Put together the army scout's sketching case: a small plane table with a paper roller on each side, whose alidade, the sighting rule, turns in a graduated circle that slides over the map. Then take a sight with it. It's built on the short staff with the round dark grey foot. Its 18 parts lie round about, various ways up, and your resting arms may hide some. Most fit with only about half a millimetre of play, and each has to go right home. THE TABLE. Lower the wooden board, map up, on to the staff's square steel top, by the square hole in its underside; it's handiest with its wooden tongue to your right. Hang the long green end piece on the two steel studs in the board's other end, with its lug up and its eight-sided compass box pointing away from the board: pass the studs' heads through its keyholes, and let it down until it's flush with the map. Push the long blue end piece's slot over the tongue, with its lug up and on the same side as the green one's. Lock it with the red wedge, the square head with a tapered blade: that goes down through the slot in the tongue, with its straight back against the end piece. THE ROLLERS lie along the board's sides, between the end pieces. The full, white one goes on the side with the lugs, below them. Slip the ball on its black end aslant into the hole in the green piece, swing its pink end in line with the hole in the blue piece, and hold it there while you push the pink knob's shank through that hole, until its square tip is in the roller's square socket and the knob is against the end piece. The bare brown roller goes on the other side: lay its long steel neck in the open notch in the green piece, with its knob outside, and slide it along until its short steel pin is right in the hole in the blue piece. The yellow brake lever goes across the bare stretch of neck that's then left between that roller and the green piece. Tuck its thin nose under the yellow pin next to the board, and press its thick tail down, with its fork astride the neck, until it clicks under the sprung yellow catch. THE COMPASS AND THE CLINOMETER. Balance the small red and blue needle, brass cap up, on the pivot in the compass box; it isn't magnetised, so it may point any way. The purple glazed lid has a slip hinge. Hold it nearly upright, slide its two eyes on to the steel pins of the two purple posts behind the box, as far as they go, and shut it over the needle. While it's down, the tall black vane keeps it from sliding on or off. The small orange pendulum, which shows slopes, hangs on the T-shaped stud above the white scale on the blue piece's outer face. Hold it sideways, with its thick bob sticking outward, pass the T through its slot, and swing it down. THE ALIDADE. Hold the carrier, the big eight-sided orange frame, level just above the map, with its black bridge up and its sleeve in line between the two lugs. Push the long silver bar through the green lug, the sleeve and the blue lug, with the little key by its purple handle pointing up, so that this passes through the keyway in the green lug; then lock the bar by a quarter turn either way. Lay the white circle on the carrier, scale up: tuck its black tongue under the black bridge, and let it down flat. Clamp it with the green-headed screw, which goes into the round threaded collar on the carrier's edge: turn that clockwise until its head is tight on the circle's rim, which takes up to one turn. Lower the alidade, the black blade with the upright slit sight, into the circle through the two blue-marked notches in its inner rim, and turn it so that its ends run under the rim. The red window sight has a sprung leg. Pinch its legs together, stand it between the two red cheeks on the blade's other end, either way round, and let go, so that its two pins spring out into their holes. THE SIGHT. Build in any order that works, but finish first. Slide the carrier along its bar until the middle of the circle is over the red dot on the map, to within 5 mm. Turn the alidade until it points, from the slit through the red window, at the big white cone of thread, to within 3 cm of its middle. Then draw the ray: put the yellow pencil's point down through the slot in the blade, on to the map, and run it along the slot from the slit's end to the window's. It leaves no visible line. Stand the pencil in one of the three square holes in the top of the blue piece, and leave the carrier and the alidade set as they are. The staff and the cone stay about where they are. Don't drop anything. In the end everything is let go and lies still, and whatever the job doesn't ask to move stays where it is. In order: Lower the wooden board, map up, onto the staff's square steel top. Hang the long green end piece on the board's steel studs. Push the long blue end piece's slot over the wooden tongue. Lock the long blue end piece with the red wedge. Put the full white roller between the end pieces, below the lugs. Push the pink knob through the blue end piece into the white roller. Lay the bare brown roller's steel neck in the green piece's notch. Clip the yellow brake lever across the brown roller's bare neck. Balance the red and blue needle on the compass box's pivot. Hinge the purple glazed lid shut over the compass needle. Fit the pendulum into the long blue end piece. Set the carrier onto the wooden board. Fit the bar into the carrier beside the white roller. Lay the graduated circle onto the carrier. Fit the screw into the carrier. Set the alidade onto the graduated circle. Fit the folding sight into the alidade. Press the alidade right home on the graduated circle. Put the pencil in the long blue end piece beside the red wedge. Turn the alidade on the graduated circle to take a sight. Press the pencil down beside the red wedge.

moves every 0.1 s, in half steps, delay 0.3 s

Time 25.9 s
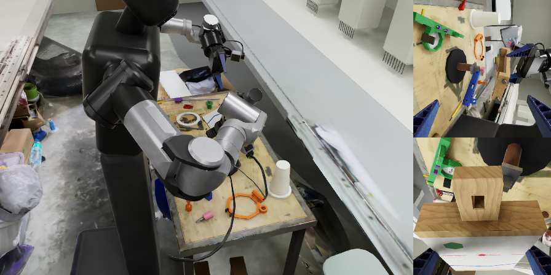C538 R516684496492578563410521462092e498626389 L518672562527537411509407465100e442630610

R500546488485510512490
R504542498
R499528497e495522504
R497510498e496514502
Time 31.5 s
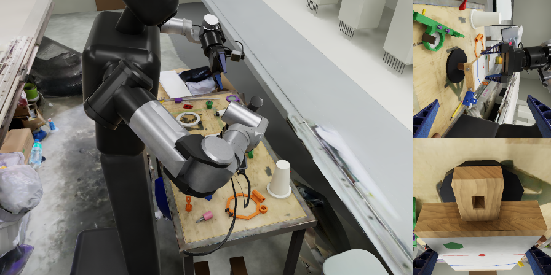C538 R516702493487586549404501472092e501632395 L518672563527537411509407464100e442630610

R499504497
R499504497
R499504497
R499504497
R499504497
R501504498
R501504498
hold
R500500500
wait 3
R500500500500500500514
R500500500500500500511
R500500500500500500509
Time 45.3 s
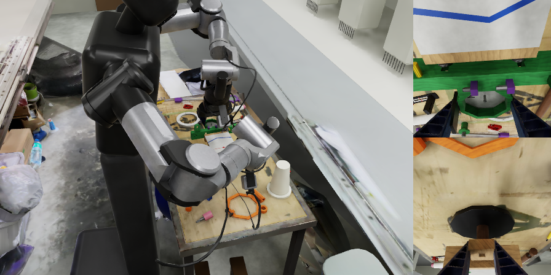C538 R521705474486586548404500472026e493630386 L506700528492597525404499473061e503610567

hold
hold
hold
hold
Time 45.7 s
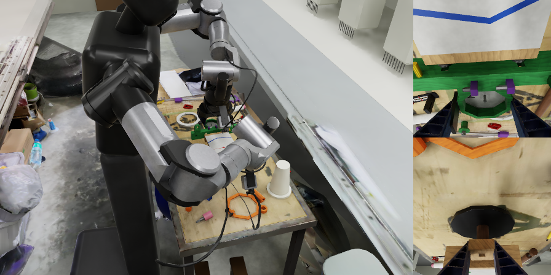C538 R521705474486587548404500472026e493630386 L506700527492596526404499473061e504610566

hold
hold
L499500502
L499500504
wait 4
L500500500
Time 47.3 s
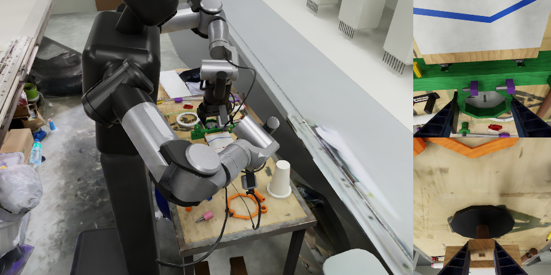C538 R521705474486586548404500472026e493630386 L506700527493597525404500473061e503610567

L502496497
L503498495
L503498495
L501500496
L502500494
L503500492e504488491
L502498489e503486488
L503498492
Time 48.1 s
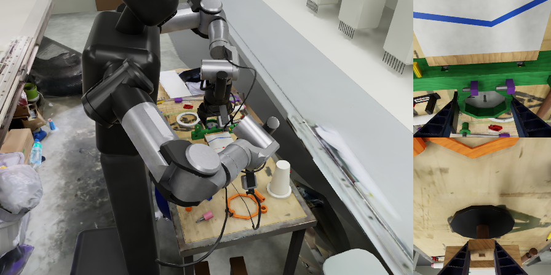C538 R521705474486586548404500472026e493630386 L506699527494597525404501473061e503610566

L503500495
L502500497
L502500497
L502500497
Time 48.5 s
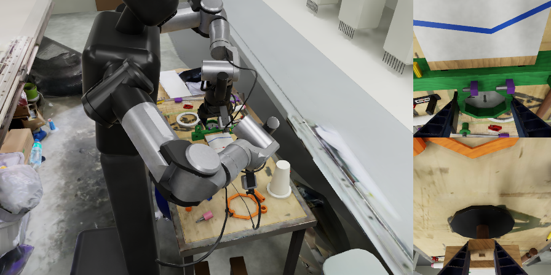C538 R521705474486586548404500472026e493630386 L507699525493597525404500473061e504608564

L502500497
L502500497
L502500497
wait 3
L501504498
L501508498
L501512498
L499510497
L499508497
L499506497
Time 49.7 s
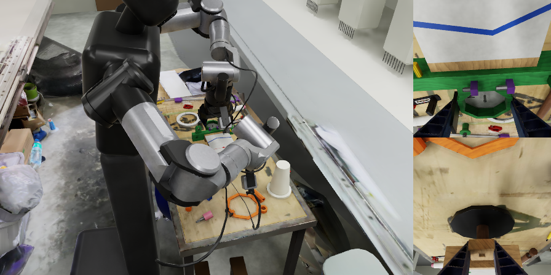C538 R521705474486586548404500472026e493630386 L507700526493597525404501473061e504609564

L499508497
L499508497
L499506497
L499504497
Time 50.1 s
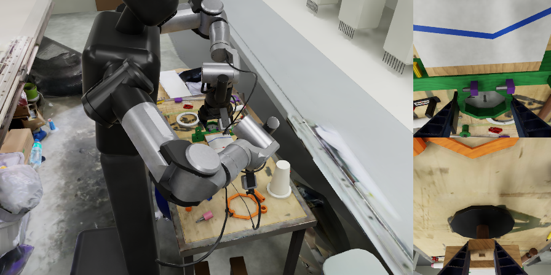C538 R521705474486586548404500472026e493630386 L507701526493597525404501473061e504609564

L499504497
L499504497
L499504497
L499504497
L499504497
L499504497
R500500500500500500515 L499504497497500501514
R500500500500500500515 L499504497497500501514
R500500500500500500512 L501504498498500499512
hold
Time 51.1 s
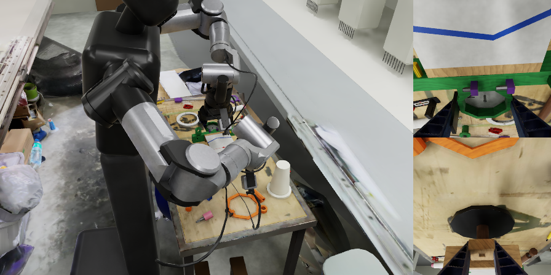C538 R521705474486586548404500472027e493630386 L507702525493597525404500473062e504610564

L498500503
L497500505
L497500505
L498500503
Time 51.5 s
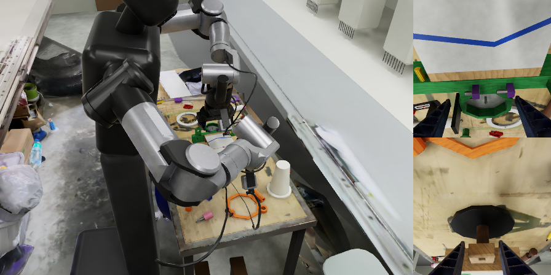C538 R521705474486586548404500472039e493630386 L507702525494597524404501473074e504610564

hold
R501492496 L499492502
R503486492 L498482499
R507474486 L501466496
R508466481 L502456494
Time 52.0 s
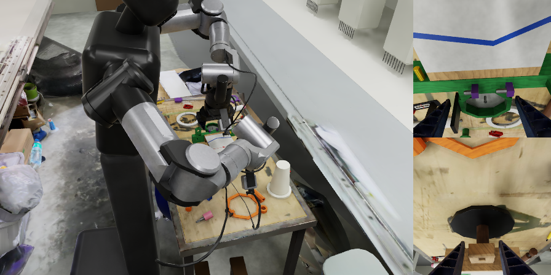C538 R521705474486586548404500472039e493629385 L507702524494597524404501473074e504609564

R509464482 L504454493503500499500
R508466484 L502458494
R505480492 L502476497
R504492498 L502492501
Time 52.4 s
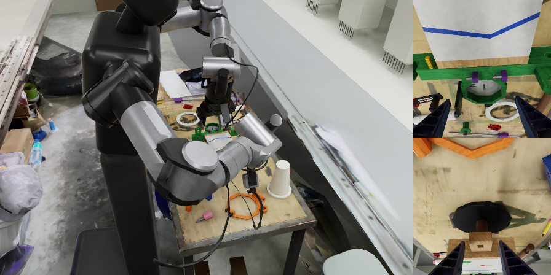C538 R522700471486586548404500472039e492626384 L507695523494597524404501473074e504606563

L499500504
L498500503
L498500503
L498500503
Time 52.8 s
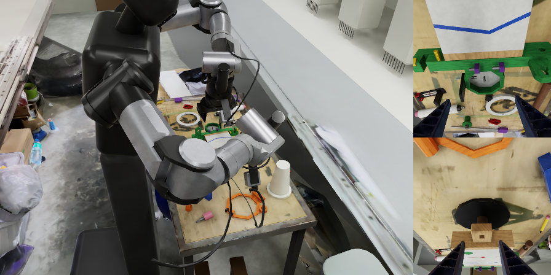C538 R523696469486586548404500472039e492624382 L508691522494597524404501473074e504604563

L498500503
L498500503
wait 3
R471488505500490500495 L502494511498484506500
R441474509500478500495 L507488519495468508500
R414484515500468500500 L516484527491452511500
R398502517501462498500 L512482529488444514500
R388524518500462500500 L517480533488442514500
R388538518499462502500 L517480533488442514500
R399554515501466503500 L517480533488440514500
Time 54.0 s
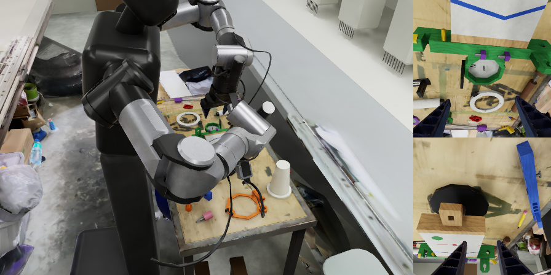C538 R507693472477587544412502452035e492624382 L509688527479596515417490445074e501604571

R412564514501470503500 L517480533490440515500
R431558510499478502500 L517482533490440515500
R448546507499484502500e490544515 L516482534490442512500
R475526502501492503500e490528508 L518480535490442512500
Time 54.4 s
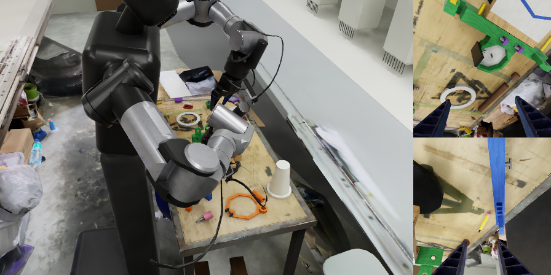C538 R489702475468587538425502433035e492629385 L511684533466594498445478420074e497604580

R490508501 L519480534488442514500
L518480535490440515500
L518480535490440515500
L518480535488442514500
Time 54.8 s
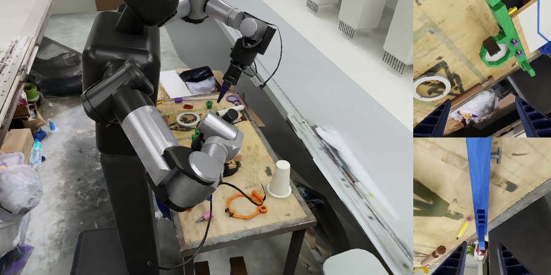C538 R480709476463586535433501426035e491637388 L513679539462589475486468407074e490604589

L518482535491442513500
L516482537491440513500
L518480535488442514500
L518482538490442515500
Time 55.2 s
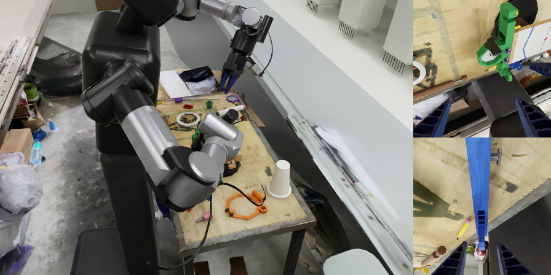C538 R480709476463586535433501426035e491637388 L516675545468582453530461413074e482604597

L516482537490442515500
L514482538491444513500
L511484534491446513500
L510486525493458510500
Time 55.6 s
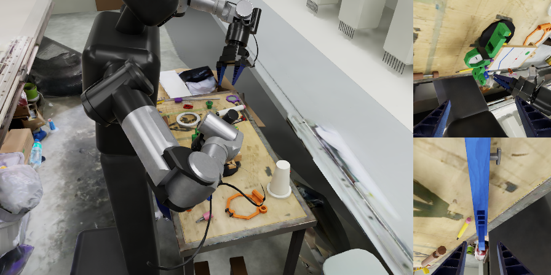C538 R480709476463586535432501426035e491637388 L520670552483574435568461438074e472603604

L506492520495470508500
L501496510498486503500
L498502506
hold
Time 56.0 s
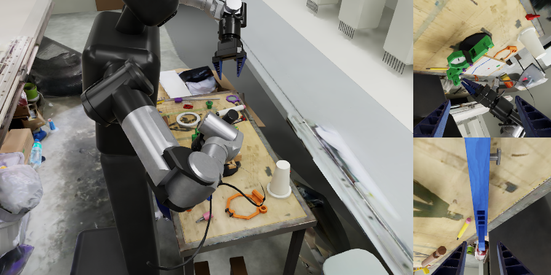C538 R480709476463586535432501426035e491637388 L523666558502570428588465468074e463600609

hold
hold
R493520507
R486538515
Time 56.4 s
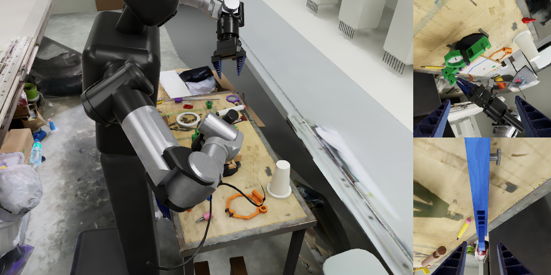C538 R480709476463586535432501426035e491638388 L523666559503569428590466472074e461599609

R479538515
R485530512
R489524510
R490522508
R492512505
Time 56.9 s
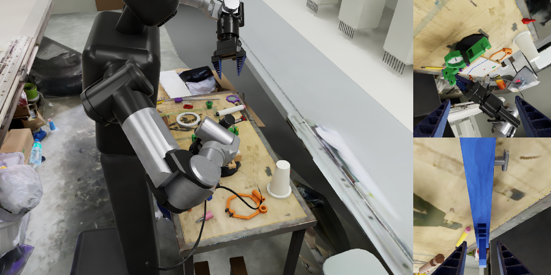C538 R478716478464586535432501427035e490641390 L523666559504569428590466472074e461599609

R494504501
hold
hold
R499500502498500499465
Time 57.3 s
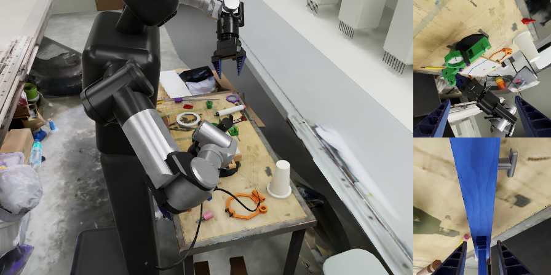C538 R477719480463586535432501427035e490643391 L523666559504569428590466472074e461599609

R499500502498500499465
R497498501501498498480
R500498500501498498485
R500498500500498500485
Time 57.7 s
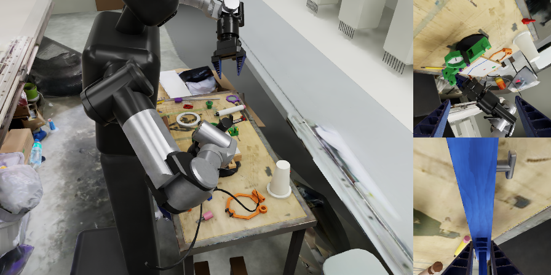C538 R476719480464587534431500427016e490643391 L523666559504569428590466472074e461599609

R499500502500500500485
R499500502
hold
hold
hold
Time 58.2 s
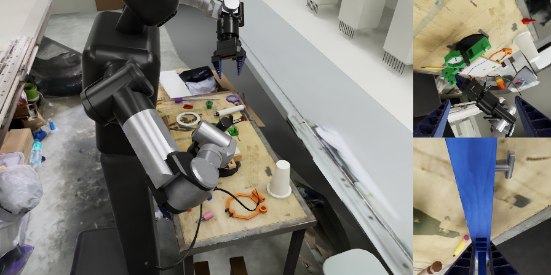C538 R477719480464587534431501427016e490643391 L523666559504569428590466472074e461599609

R500468500500498500490 L493514474506490506529
R501438498500496500490 L486528448512480510529
R530418486501476498490 L473540420517478514515
R552412472501458498490 L469546408521472516500
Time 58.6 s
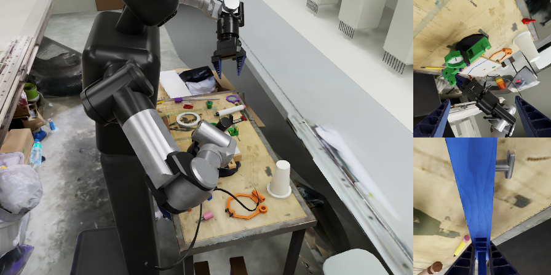C538 R476717479463587534432499427016e492641392 L524668558506571430591468475087e460598609

R578428465499450497490 L466546399522472517500
R582444458498444499490 L468542410521476516500
R554470480498468499490 L477526433511486509500
R552480479498468499490 L478524438511488509500
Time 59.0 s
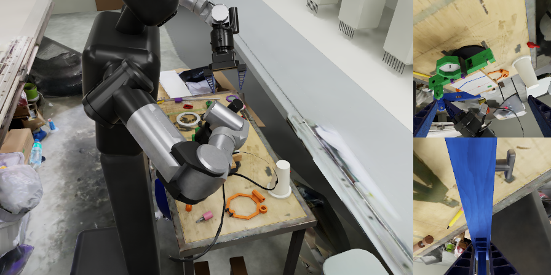C538 R481702475456586525450500413016e498635394 L520676544511581442598480491102e458595610

R530488479499472502490 L486524455512486508500
R550484478498468499490 L477530430512484510500
R561490461497446501490 L476544420521474516500
R579496459498442499490e543462569 L467548400522472517500e613536433
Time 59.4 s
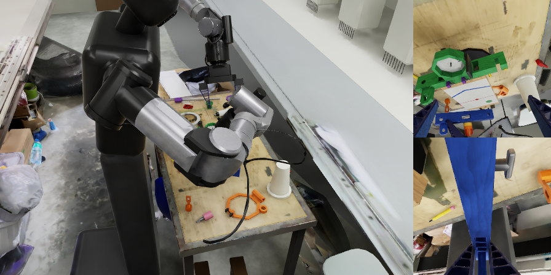C538 R494696468451586510479499402016e508630404 L516683529512588454599489505102e467595606

R565516471497452501490e532468564 L472542415521474516500e601540430
R553530482496462499490 L478534424516478513500e586538430
R520530506496480499490 L487516458508492505500
R501522524 L498504492
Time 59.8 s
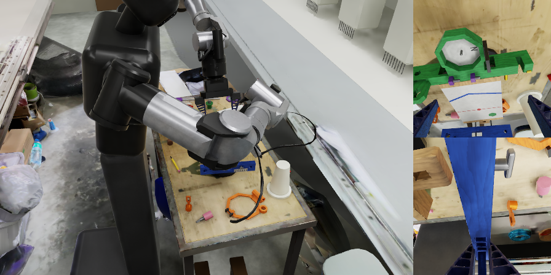C538 R505696461450586492515499401016e513627413 L512691517510594467598497521102e479598599

R498510518e507486519
R502502504e507480504
R507498497
hold
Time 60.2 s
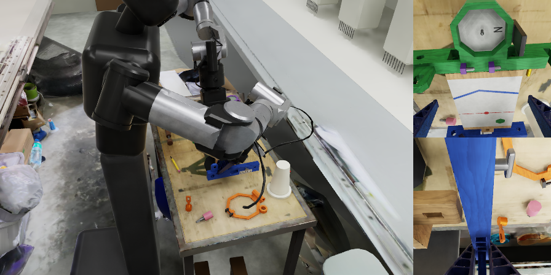C538 R508701463451586484528497404016e516627422 L510694510508596472596500527102e488602592

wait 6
L503516495
L505532492
L502534494
L502528494
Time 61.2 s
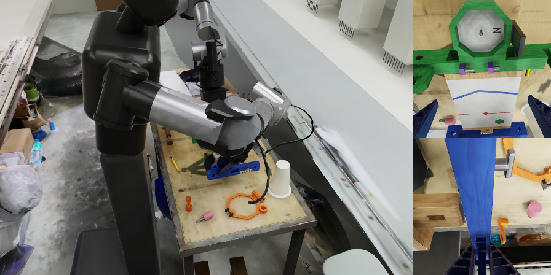C538 R509701463452586483528497404016e516625423 L510694510508596472596499527102e488602591

L502522494
L499518494
L499510497
L498504499
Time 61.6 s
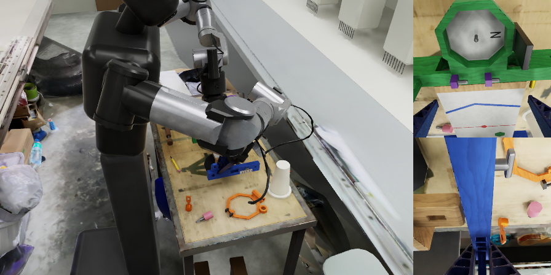C538 R509701463452586483528497404016e516625423 L511700508508596473596499527102e491606589

hold
hold
hold
L498500499498500499460
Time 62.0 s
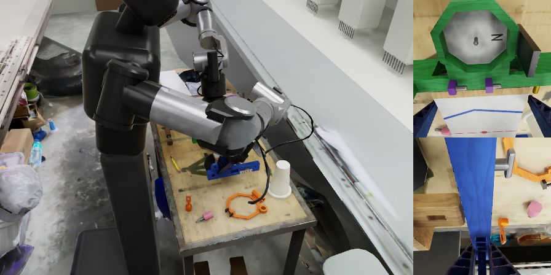C538 R509701463452586483528497404016e516625423 L512702508508596473596499527102e491607589

L498500499498500499460
L497500501500500500460
L499500502500500500460
L500500500500500500460
hold
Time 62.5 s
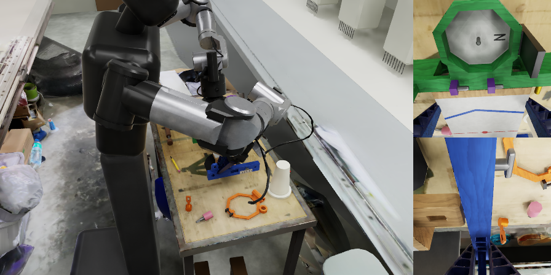C538 R509701463452586483528497404016e516625423 L511702508509596472596499527092e491608589

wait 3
R500498500
R502498501501500496490
R501498503
R501500503e508472503
R499500504e509470508
R502500501
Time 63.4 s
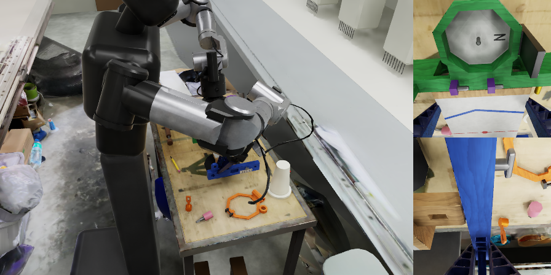C538 R509701463453587483528497404016e517624423 L511702508509596472596499527092e491608589

R499500502
R498500506
R498500506e505482508
R498500506e505478510
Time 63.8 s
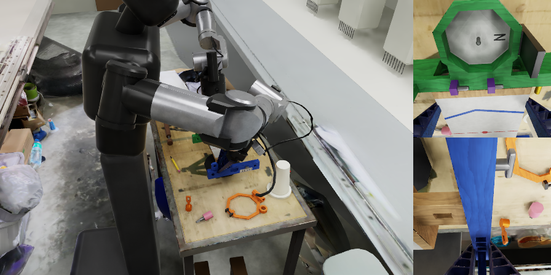C538 R509701464454587483528497404016e518620424 L511702508509596472596499527092e491608589

R497500508
R496500514
R496500509
R496500509
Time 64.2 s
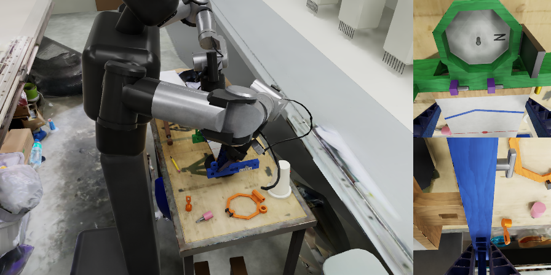C538 R508701465454587483528496404016e518618426 L511702508509596472596499527092e491608589

R497500512
R496500509e504486512
R496500509e504484512
R496500509
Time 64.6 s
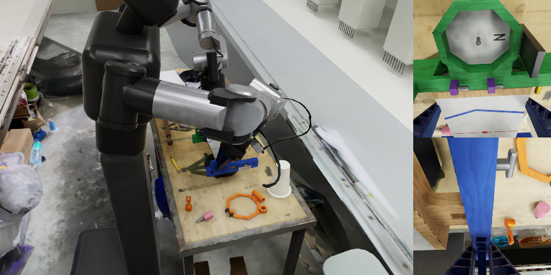C538 R508701467454587483528496404016e519618427 L511702508509596472596499527092e491608589

R496500509
R496500509
R497500512
R496500509
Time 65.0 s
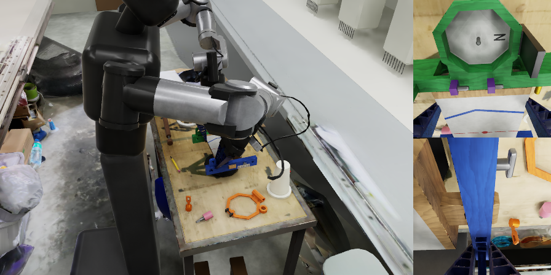C538 R507701469454587483528497404016e519616430 L511702508509596472596499527092e491608589

R495500511
R500500500
R500500500500500500490
hold
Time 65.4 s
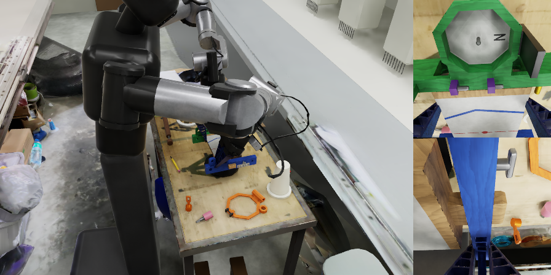C538 R507701470454587483528496404016e519617431 L511702508509596472596499527092e491608589

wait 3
R497500505
R495500511502502501490
R495500516
R494500520
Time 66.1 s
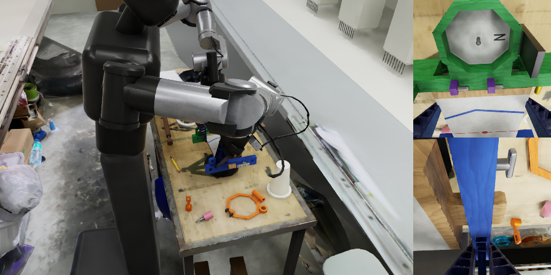C538 R507701470454587482528495404016e519617431 L511702508509596472596499527092e491608589

R500500500500500500490
R500500500
hold
hold
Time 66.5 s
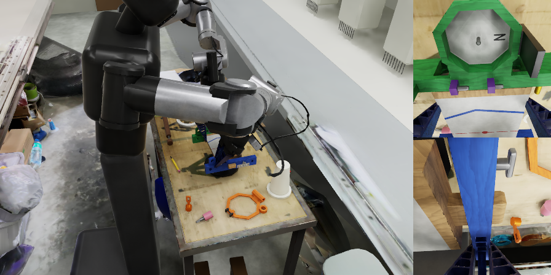C538 R507701470454587482527494404016e519617431 L511702508509596472596499527092e491608589

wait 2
R499502502504500501490
R498502506
R497500512
R495500516
R500500500500500500490
hold
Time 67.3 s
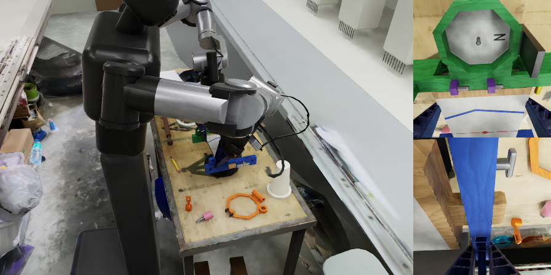C538 R507701470454587483528495404016e519617431 L511702508509596472596499527092e491608589

hold
hold
hold
R498500506
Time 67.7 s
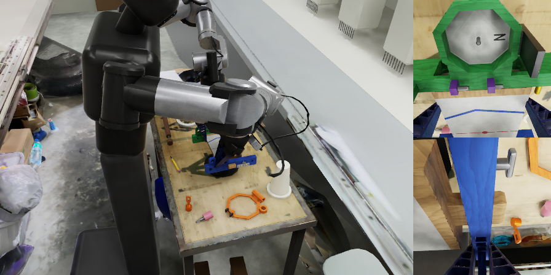C538 R507701470454587482528495404016e519617431 L511702508509596472596499527092e491608589

R497502512503500499490
R495502516
R500500500500500500490
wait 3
R498500506
R497502512504502501490
R495502516
R494502520
R500500500500500500490
hold
hold
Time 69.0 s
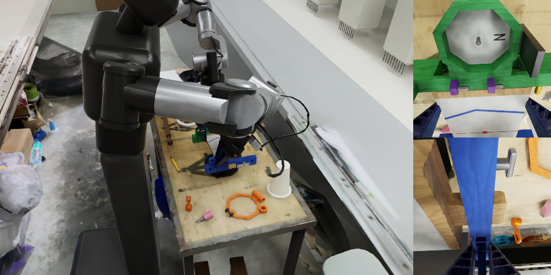C538 R507701470454587482527495404016e519617431 L511702508509596472596499527092e491608589

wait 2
R500500500500500500514
R501500498500500500507
R500500500500500500505
hold
